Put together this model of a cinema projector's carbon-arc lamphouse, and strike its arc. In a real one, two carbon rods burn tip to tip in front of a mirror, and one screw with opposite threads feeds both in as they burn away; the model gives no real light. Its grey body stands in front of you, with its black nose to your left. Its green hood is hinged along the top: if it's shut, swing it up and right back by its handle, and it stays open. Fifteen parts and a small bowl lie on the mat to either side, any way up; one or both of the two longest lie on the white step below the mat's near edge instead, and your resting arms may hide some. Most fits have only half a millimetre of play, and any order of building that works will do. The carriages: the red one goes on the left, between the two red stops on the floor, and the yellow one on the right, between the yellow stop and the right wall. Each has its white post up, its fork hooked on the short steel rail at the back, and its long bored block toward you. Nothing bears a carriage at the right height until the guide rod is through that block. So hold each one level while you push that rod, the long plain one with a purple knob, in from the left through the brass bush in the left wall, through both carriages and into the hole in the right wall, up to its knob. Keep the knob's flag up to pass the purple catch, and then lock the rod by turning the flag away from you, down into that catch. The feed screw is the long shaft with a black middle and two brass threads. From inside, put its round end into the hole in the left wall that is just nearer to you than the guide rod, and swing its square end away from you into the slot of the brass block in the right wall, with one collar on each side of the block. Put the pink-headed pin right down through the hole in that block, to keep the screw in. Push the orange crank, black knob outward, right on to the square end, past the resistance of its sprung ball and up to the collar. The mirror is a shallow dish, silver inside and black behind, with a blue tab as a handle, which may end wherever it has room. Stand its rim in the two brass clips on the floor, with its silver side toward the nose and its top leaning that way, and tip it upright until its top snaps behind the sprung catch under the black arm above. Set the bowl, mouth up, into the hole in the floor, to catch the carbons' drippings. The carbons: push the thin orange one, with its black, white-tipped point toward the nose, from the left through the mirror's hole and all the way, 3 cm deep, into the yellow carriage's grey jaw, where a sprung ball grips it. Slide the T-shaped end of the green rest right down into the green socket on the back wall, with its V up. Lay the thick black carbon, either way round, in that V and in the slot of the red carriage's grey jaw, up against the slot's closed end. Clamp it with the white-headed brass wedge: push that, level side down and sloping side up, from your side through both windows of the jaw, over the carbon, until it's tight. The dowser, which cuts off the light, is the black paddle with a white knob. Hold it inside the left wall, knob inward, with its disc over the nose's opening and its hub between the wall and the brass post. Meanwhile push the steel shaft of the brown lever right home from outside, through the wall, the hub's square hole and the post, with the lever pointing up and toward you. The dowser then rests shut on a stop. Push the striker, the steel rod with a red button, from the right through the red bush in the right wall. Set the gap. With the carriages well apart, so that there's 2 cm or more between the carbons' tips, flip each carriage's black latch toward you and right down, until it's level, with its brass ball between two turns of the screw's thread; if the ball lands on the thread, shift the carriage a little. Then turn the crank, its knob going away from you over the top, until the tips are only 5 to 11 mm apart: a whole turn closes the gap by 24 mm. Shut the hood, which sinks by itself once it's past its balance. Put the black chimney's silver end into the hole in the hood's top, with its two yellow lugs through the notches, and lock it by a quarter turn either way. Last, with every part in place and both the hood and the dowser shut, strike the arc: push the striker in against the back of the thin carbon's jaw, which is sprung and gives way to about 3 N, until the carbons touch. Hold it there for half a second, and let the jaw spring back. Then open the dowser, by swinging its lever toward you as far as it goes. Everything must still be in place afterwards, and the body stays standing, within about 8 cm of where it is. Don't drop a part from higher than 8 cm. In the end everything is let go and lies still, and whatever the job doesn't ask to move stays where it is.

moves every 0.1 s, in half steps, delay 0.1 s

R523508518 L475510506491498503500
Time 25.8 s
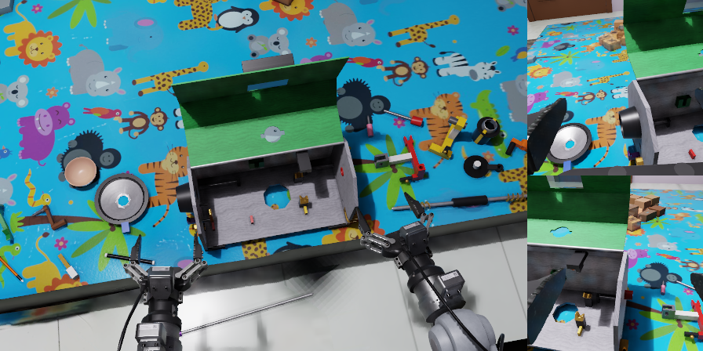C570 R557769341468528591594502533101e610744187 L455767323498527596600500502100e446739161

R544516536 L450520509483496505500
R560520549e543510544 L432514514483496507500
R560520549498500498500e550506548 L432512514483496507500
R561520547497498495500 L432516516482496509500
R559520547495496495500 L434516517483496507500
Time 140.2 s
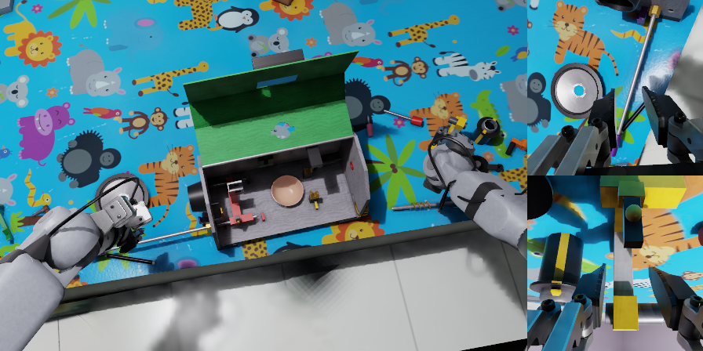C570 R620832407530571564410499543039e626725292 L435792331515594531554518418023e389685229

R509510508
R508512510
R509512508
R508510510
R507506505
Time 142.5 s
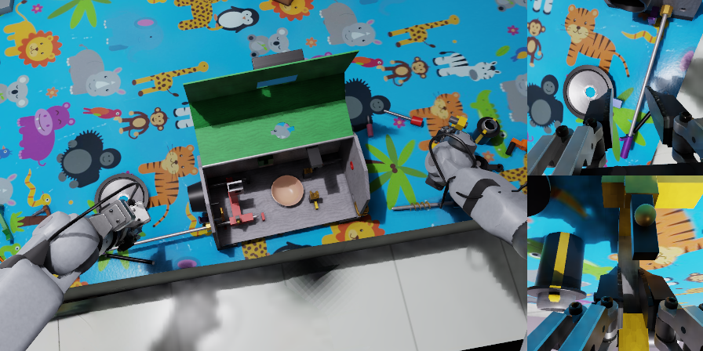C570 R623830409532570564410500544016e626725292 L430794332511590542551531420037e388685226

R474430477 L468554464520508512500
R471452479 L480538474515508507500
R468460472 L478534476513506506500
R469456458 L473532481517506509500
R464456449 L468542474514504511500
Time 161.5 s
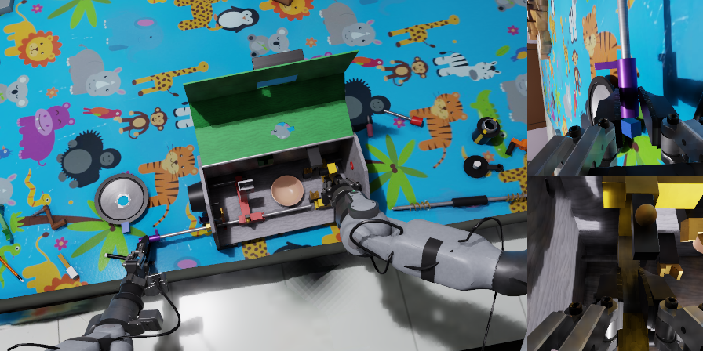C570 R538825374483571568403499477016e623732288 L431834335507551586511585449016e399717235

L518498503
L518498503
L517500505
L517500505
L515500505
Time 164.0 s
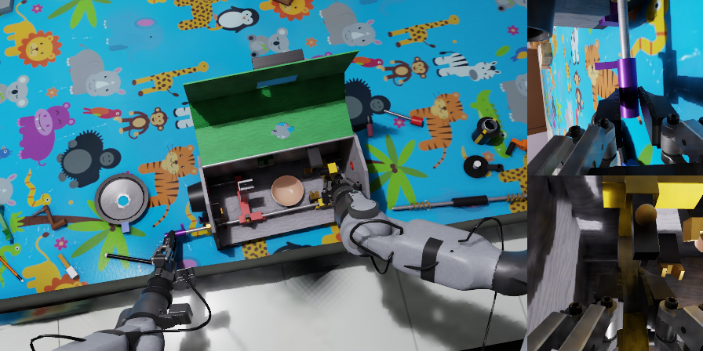C570 R538825374483571568403499477016e623732288 L446834339507551586511585449016e402721240

L519498505
L517498505
L517498505
L517498505
L517498505
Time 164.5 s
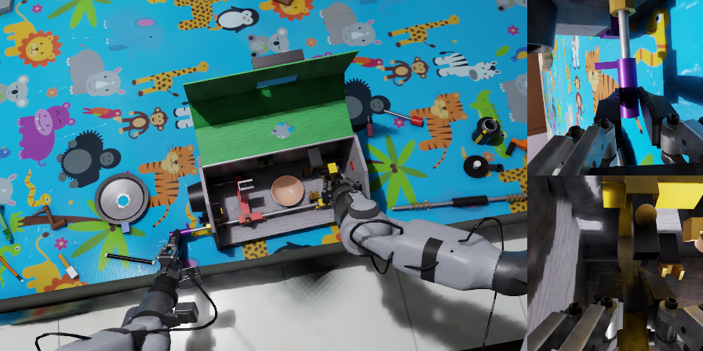C570 R538825374483571568403499477016e623732288 L449834340507551586511585449016e403722241

L517498505
L519498505
L515498505
L513498504
L515498505
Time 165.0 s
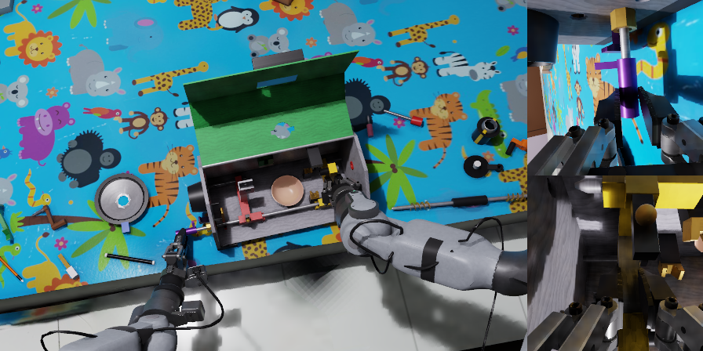C570 R538825374483571568403499477016e623732288 L452834340507551586511585449016e404723241

L517498505
L515498505e505508495
L515498505e503508494
L516498503
L511498504
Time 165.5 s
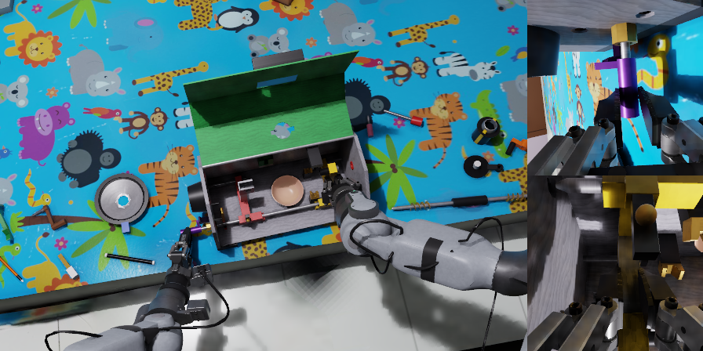C570 R538825374483571568403499477016e623732288 L455834341506551586511585449016e405725241

L508498503
L506498501
L506498501
L506498501
L506498501
L506498501
L504498501
R500500500500500500514 L504498501
R500500500500500500514 L504498501
R502500498500500500511 L504498501
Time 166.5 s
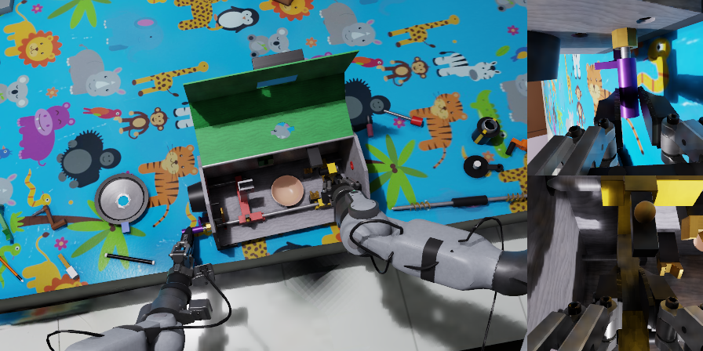C570 R538825375483571568403499477021e623732288 L456834341507551586511585449016e405725241

R509510495
R509512494
R509512494
R509512494
R509512494
R511512494
R511512494
R509512494
R509512494
R509512495
R509510495
R509510494
R507510493
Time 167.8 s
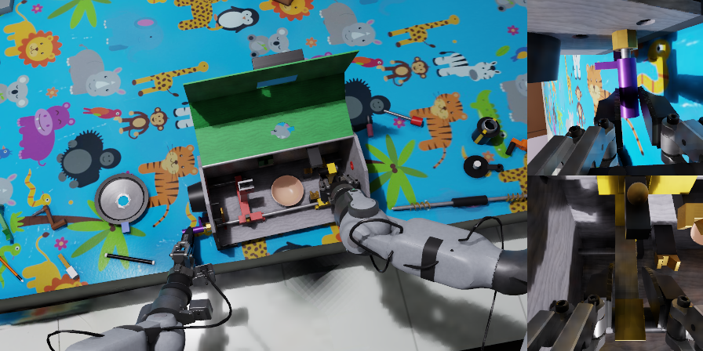C570 R537824375482570569403498477028e623732288 L456834341507551586511585449016e405725241

R507510493
R507510493
R507510493
R507508495
R504506499
R504504501
R502502498
hold
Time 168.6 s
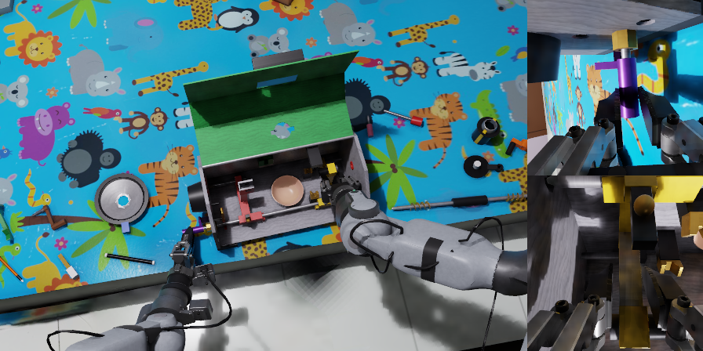C570 R538825375483571569403499477028e623732288 L456834341507551586511585449016e405725242

L504500501
L508500501
L511500504
L515500505
L506500503
hold
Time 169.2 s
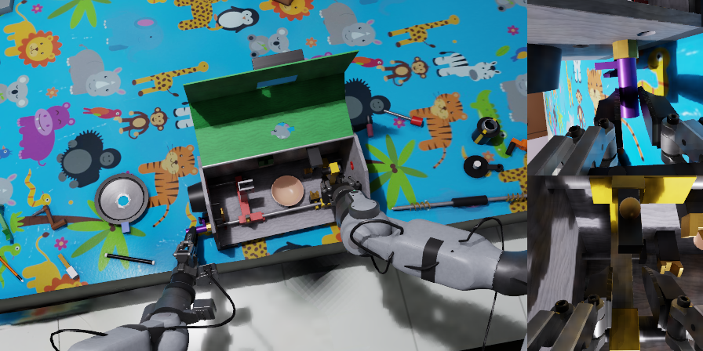C570 R538825375483571568403499477028e623732288 L458834341507551586511585449016e405725242

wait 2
L502500502484500497490
L500502500471500493490
L502498502465500492490
L502498502463500491490
L502498502463500491490
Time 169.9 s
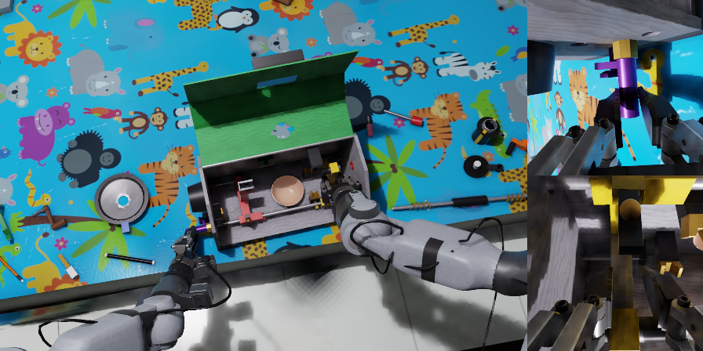C570 R538825375483571568403499477028e623732288 L458834341510569572515570431016e402718245

L502498502465500492490
L500500502465500492490
L500500502465500492490
L500500502465500492490
L500500502465500492490
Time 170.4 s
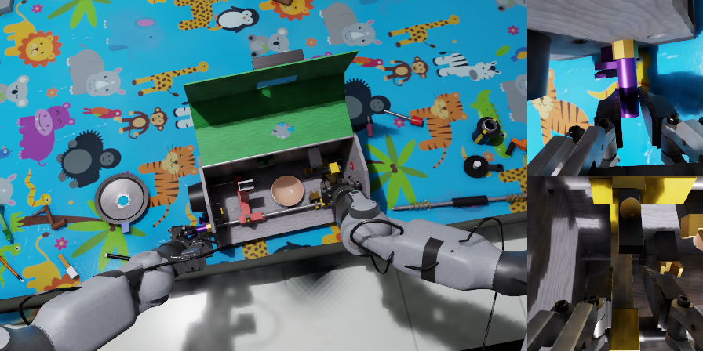C570 R538825375483571568403499477028e623732288 L458835341515587546519543412016e401710252

L500500502465500490490
L500500502465498490490
L500500502463498491490
L500500502463500491490
L500500502465500492490e534506547
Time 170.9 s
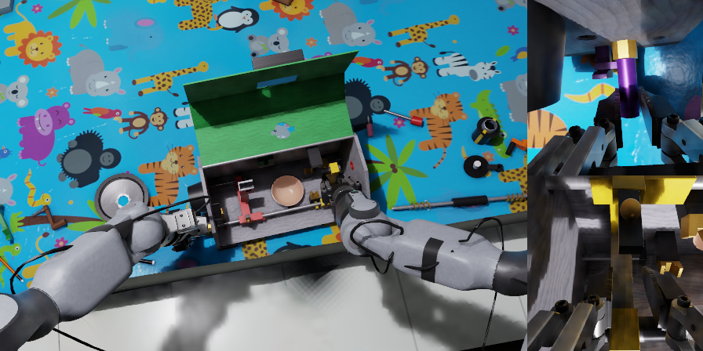C570 R538825375483571568403499477028e623732288 L458835340522596520521515403016e405707261

L500500502465498492490e540512548
L500500502463496489490
L500500502463496489490
L500500500500500500490
L500500500500500500490
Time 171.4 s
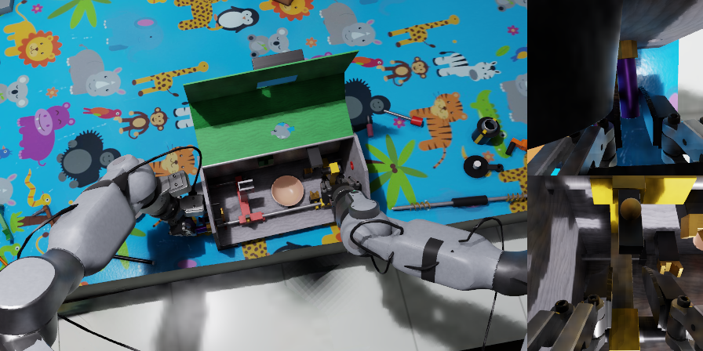C570 R538825375483571568403499477028e623732288 L458835340527596495521489403017e415709273

L504496491491500496490
L501498494492498499490
L501498494496498497516
L501498494496498497516
L501498494496498497513
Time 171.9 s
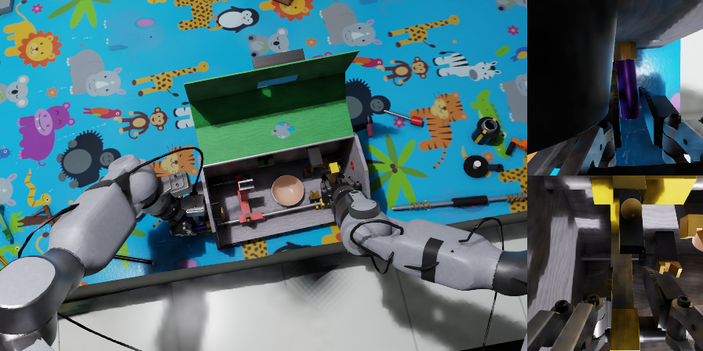C570 R538825375483571568403499477028e623732288 L459835340528596492519486403023e415709273

L492500497
L492500497
L492500497
L492500497
L492500497
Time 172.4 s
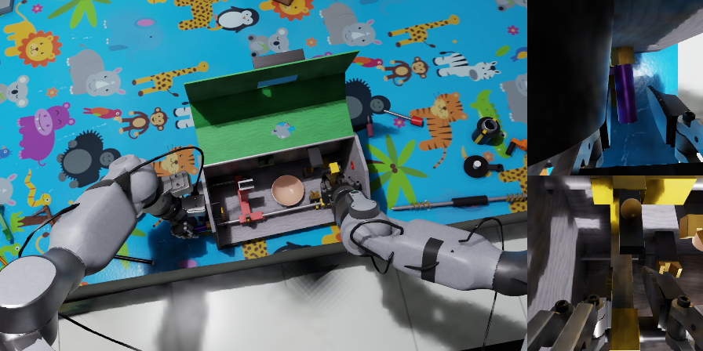C570 R538825375483571568403499477028e624732288 L460834340529595492519486403031e415709273

L492502497
L494502497
L494502497
L494502497
L496502497
L496500497
L494500497
L496502497
L496502497
L496500497
L496500497
L496502497
L496502497
L496500497
L496500497
L496502497
L496502497
L496500497
L496500497
L496502497
L496502497
L496500497
L496500497
L496502497
R503480480 L488472500
R509458461 L480444500
R504454454499506508500 L483436493511498498500
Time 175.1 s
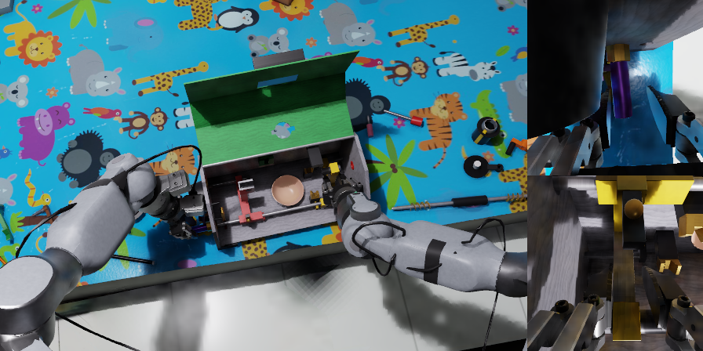C570 R540821371484571569403499477028e626731287 L457830339529595491520485403031e412707269

R500458455500512514500 L494444477519500493500
R497472469500520522500 L508470445526502488540
R495488481499526526500 L520488434533500486540
R498494487499528528472 L529502418531500483540
R498496489497526528472 L529504414531502483538
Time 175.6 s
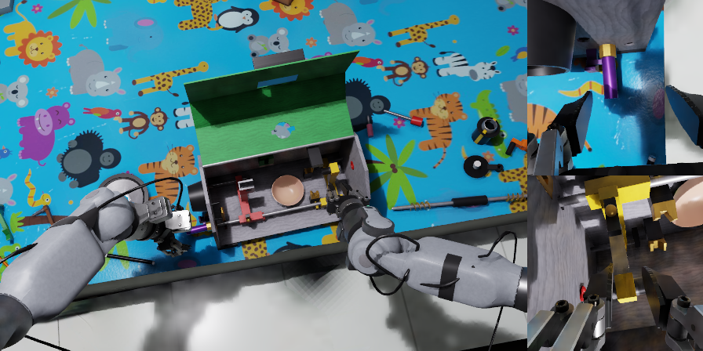C570 R540815365484568571402483494023e631731281 L457822332536592515521507403067e398701252

R496496489497526528483 L535502427533502484526
R497494491499526528500 L544506433533500484514e480512415
R496496489499526528500 L554512434531500483500e490520431
R496496489499526528500 L557512439531500483500
R494494489499526528500 L556512445531500485500
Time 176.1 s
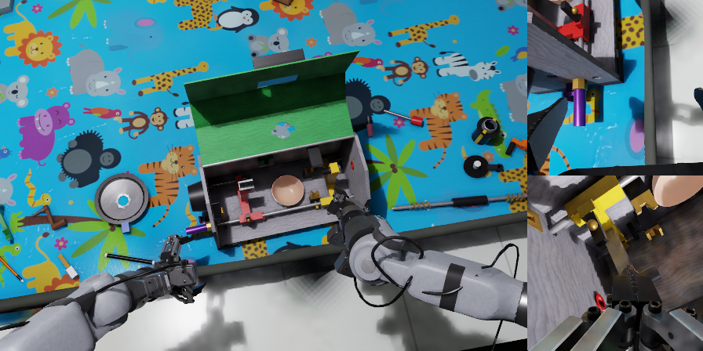C570 R540814362484565574413456520000e631736274 L469822319550573546524539411099e393704230

R498494489499526528500e496532455 L555514441531500485500
R496494489501524531500e496536444 L556516439531500485500
R500498488499526530500 L555520441531500485500
R500498488499526530500 L551522444531500485500
R497492491501526531500e483538436 L549524444529498487500
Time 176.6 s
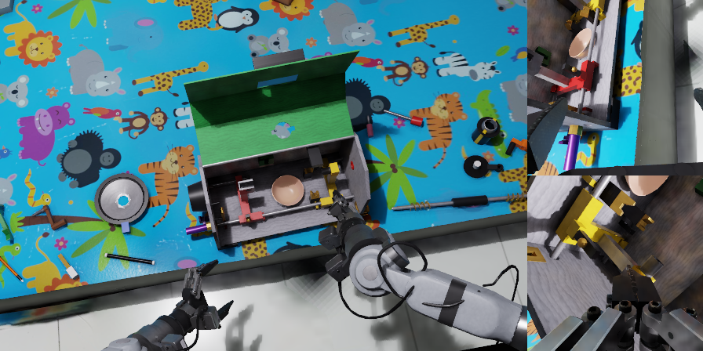C570 R540812360485561578434435538000e630743263 L484822308558546567532563429099e397715226

R500496490499524530500e477544423 L549524444531498487500e540578483
R500498488498526532500 L551522444531500485500e548584480
R506496491499526530500 L544524449531498487500
R500496490499522526500 L536522458528498491500
R501498494499514516500e466532431 L526520468517500493500
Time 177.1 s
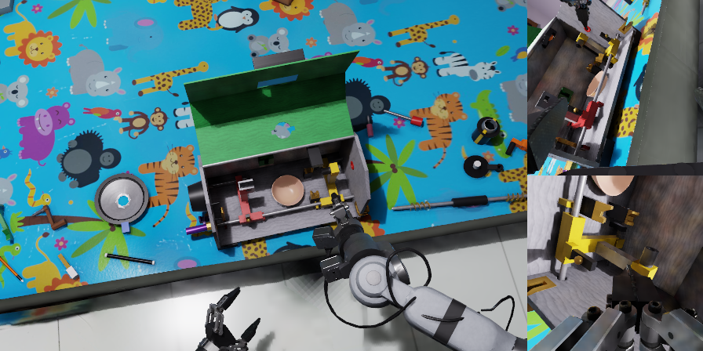C570 R540811358486558580461422549000e626750249 L496823298562518576541576449099e406731224

R499498492500516520500e454538417 L507516485506500499500
R506498491499524530500 L495510495
R508500489498524532500 L494504497
R505496493501524531500e440526416 L496504497
R505504493499524530500e423526409 L496504497
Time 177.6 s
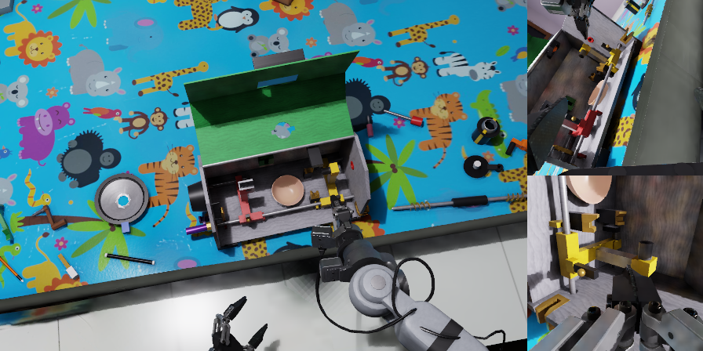C570 R539810356486553584492415553000e615757231 L499825296562513577542578453099e411737223

R506512491498524532500 L496502497
R511514496498524532500 L496502497
R507516495498522532500 L498502498
R505516497499522530500e443506453
R507518495499522530500e450504461
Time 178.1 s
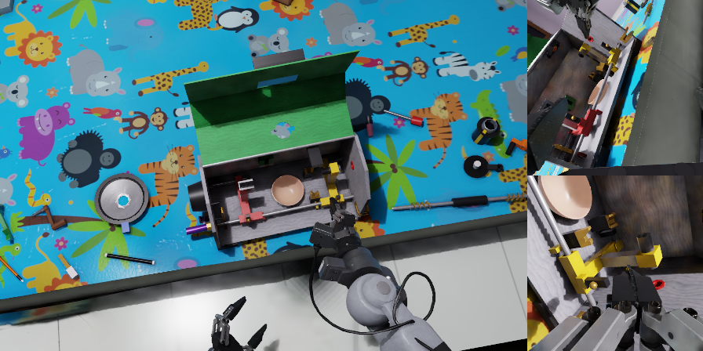C570 R539812355488550586528419551000e600761216 L498825296562513577542578453099e410737223

R505516495500522533500
R507516495500520533500
R505518495498520532500e482498487
R507518497499520530500e495500495
R503516496499518530500
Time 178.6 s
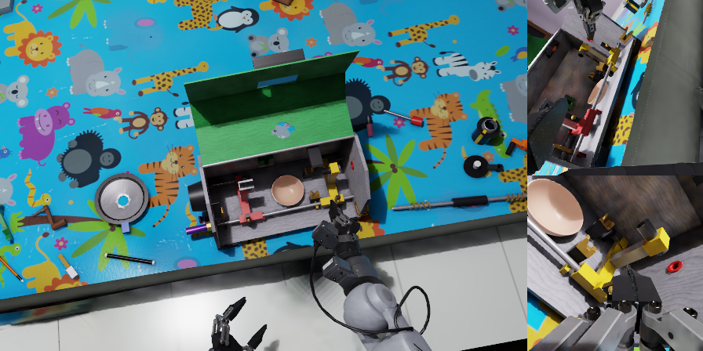C570 R540815354489546588560432542000e591761209 L498825295562513577542578453099e410737223

R499514496500518533500
R505516495500520533500e493498495
R505518495498520532500e508500501
R501512496499508516500
R496502499
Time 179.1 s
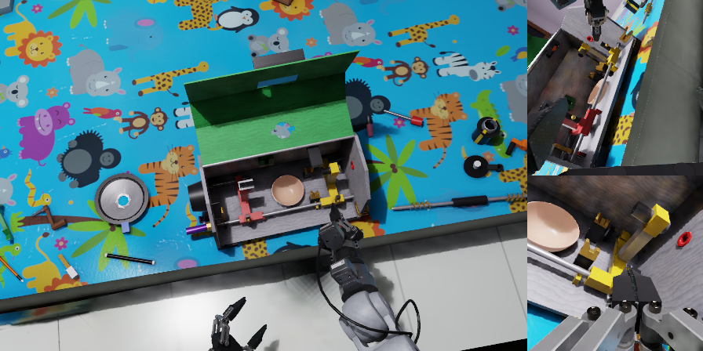C570 R540817353491543590581451532000e589761207 L498825295562513577542578453099e410737223

hold
hold
R498504500502508514500
R498508500501516531500
R503516494500518535500e498500500
R507516495500518533500e515500507
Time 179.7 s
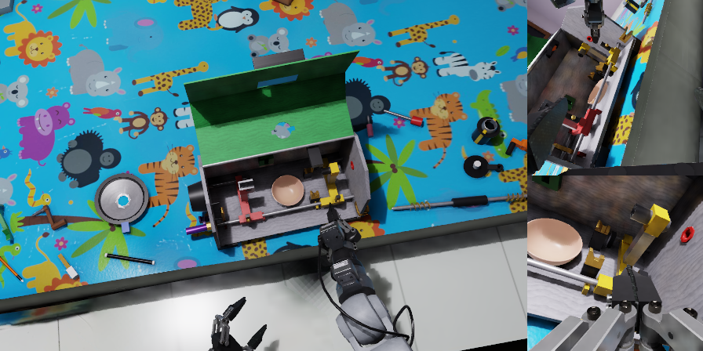C570 R539818353491540591592468523000e586761206 L498825295562513577542578453099e410737223

R501518496501514531500
R496512499502516533500
R500518510499514528500e502506521
R502522521498512522500e520510538
R504514535503504509500
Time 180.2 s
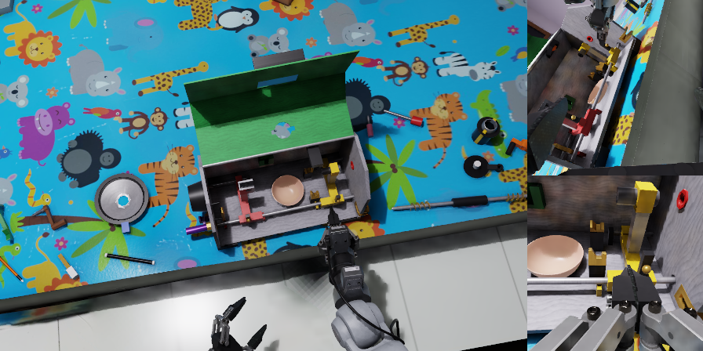C570 R540822354493538592599492511000e586761208 L498825295562513577542578453099e410737223

R502512535
R519510528e539506541
R533504522e556500538
R534500516
R530498511
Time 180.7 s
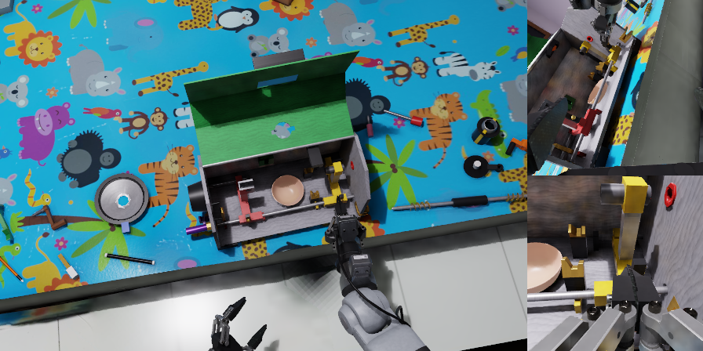C570 R545824361493537592599494510000e595763217 L498825295562513577542578453099e410737223

R521498506e530496513
R511498504e524498512
R496488477
R496476453
R475482445498496502500e535484476
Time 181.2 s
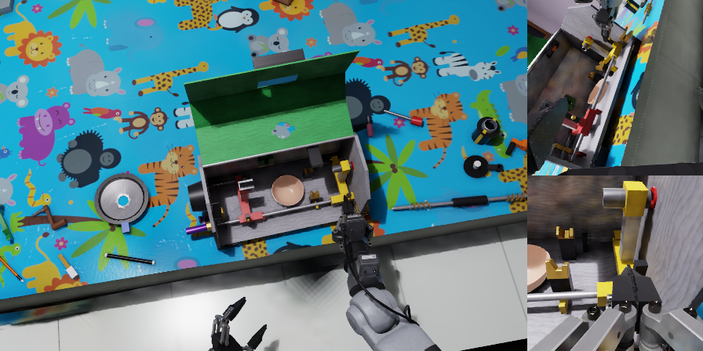C570 R548822357493537593599494510000e600761217 L498825295562513577542578453099e410737223

R453488453495490503500e534488492
R430490469495486505500
R427496479493486507500
R427498487493486507500
R428494491495486505500e507506532
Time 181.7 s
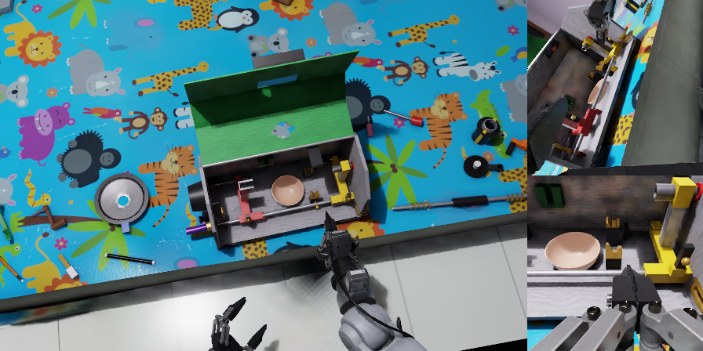C570 R534821349483541589598498519000e603760215 L498825295562513577542578453099e410737223

R424496491495486505500e508506536
R424496491495484505500
R425498489493484507500
R427500489493486505500
R426498491495486505500
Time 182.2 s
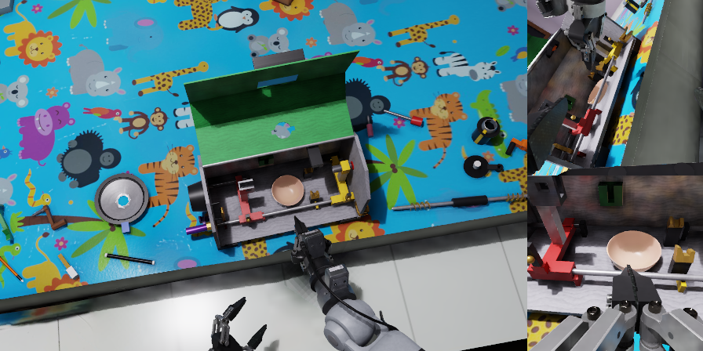C570 R514821346468546583594506533000e603761222 L498825295562513577542578453099e410737223

R427500489493486505500e495506538
R429502489493486505500e498506544
R450496495497490504500
R465504502498492502500
R464510506498494502500
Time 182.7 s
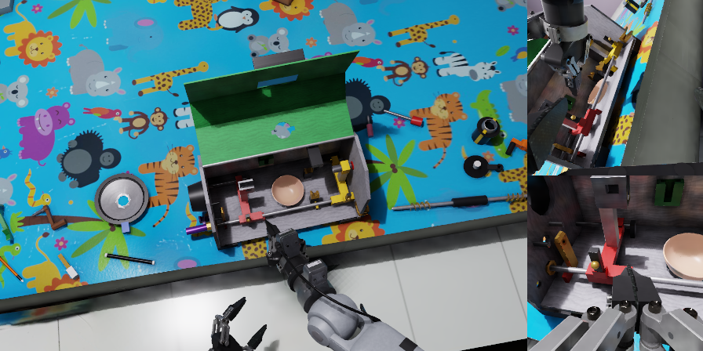C570 R499821343458548577590511542000e600763229 L498825295562513577542578453099e410737223

R469512517
R474514522e490504545
R489510518e505500541
R486506512
R481508507
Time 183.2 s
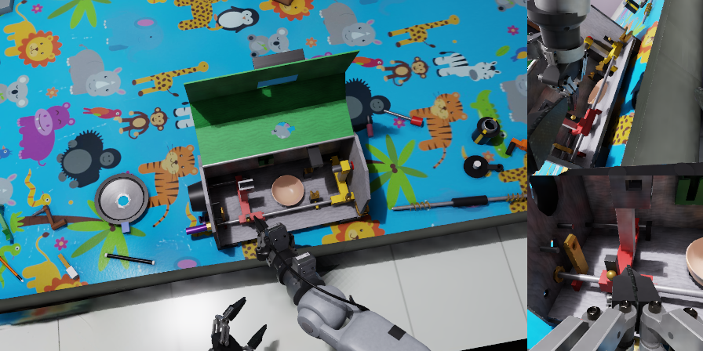C570 R494824347457548576590512543000e598764236 L498825295562513577542578453099e410737223

R478506508
R485502505e499500526
R486500502e505498527
R482498499
R484498499
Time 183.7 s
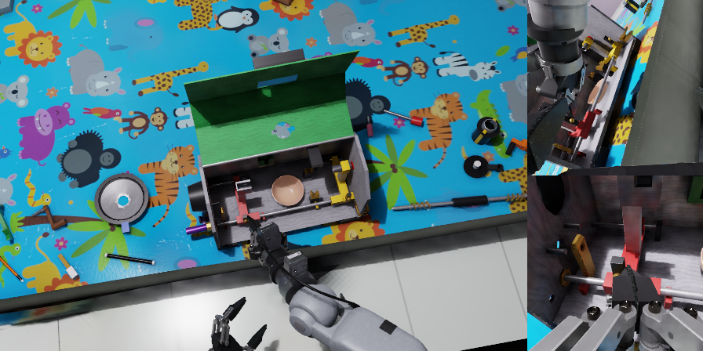C570 R490825347457548576590512543000e596764240 L498825295562513577542578453099e410737223

R484500499
R492500501
Re506498513
Re508498514
hold
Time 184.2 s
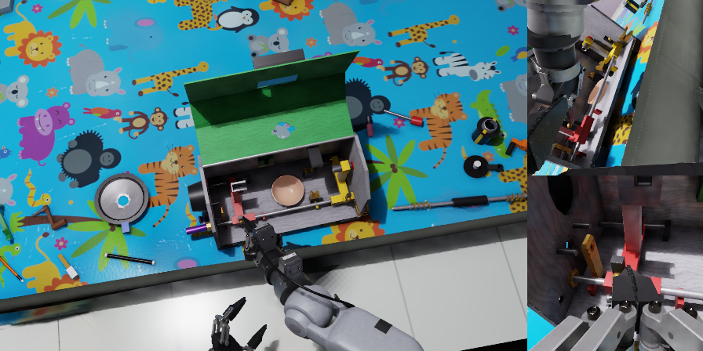C570 R488825347457548576589512543000e596764241 L498825295562513577542578453099e410737223

hold
hold
R516486480
R530472459
R548474456498494498500
R557478467497488493500
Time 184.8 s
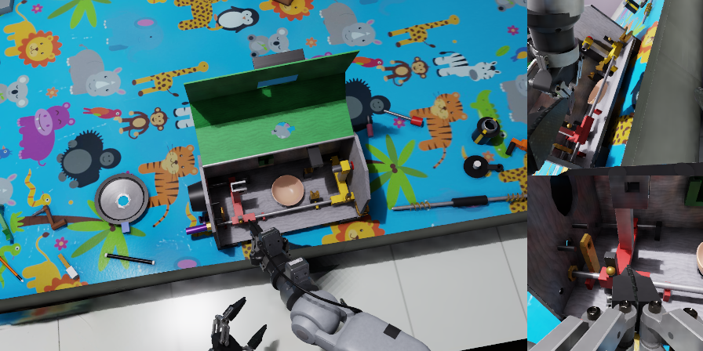C570 R493821341456548576589511545000e603762239 L498825295562513577542578453099e410737223

R547484486499492494500
R544484492501490494540
R555490489497486491540
R578494497498486489538
R547490500501490494518
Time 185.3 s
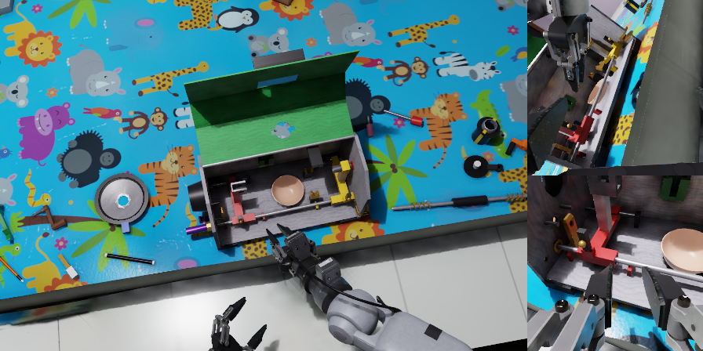C570 R508818339452553570584505554039e620755239 L498825295562513577542578453099e410737223

R545492498499490492506
R554492491497486491500
R576490497500486488500
R549494497499490492500
R545494496499490494500
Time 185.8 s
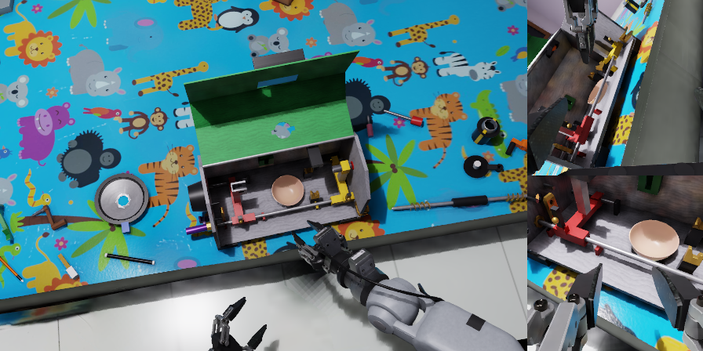C570 R523817339450557565578499562045e634745242 L498825295562513577542578453099e410737223

R558492494497486491500
R577492499498484487500
R547492498499490492500
R547494496499490492500
R556494492499486492500
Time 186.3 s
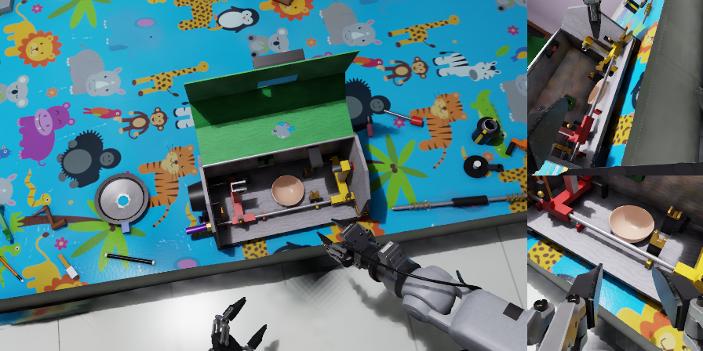C570 R535815338447561558571495570045e645734244 L498825295562513577542578453099e410737223

R579494500500486488500
R549496499499490492500
R547494498499490492500
R556492494497486491500
R575492499500486488500e532440504
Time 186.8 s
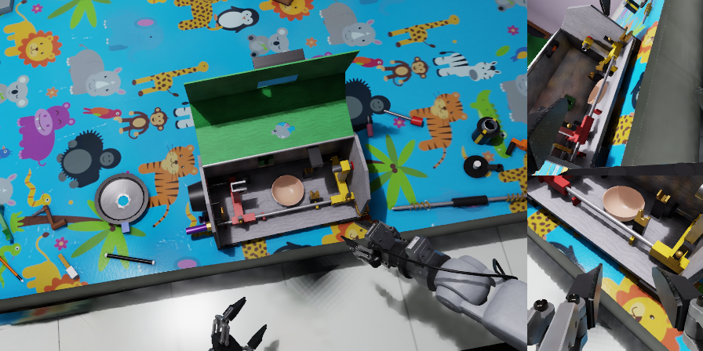C570 R549814337445566551562490578045e653722247 L498825295562513577542578453099e410737223

R551496501499490492500e519464497
R551502501497490491500
R562502503498486489500
R581504512500486488500
R552500513501492492500
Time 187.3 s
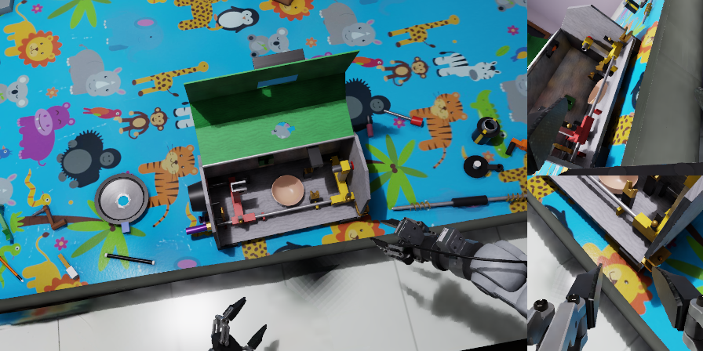C570 R566813337445572543550486586045e659710248 L498825295562513577542578453099e410737223

R550506515499490492500
R556510516500484490500
R578514530500486486500
R551510521499492492500
R549510523499492492500
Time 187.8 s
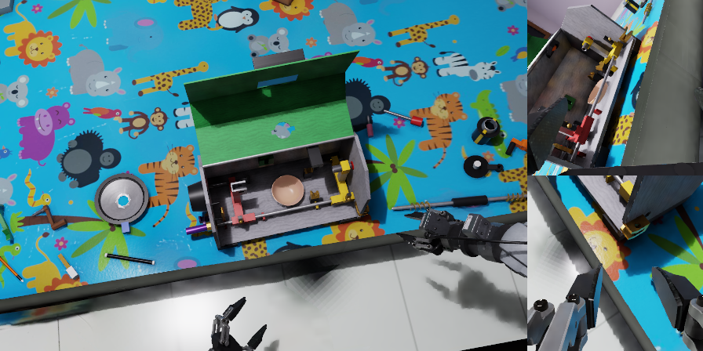C570 R580815341447576537539483590045e660705251 L498825295562513577542578453099e410737223

R557516522500486490500
R571518533500486488500
R549512523499492492500
R549510523499494492500
R555516520499488492500
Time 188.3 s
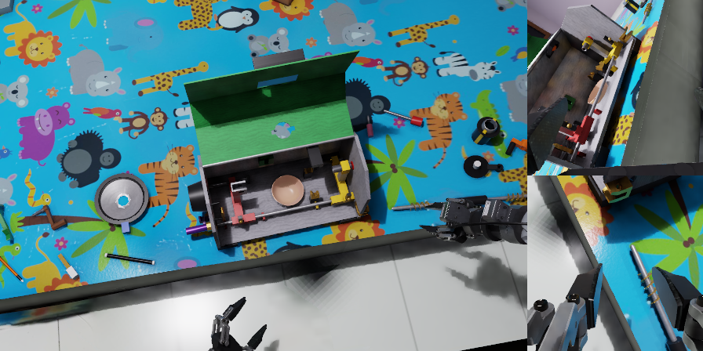C570 R592819345450581530527481595045e658707254 L498825295562513577542578453100e410737223

R570518531500486490500
R551512523499492492500
R548510525499492492500
R557516522498486489500
R569516533500488490500
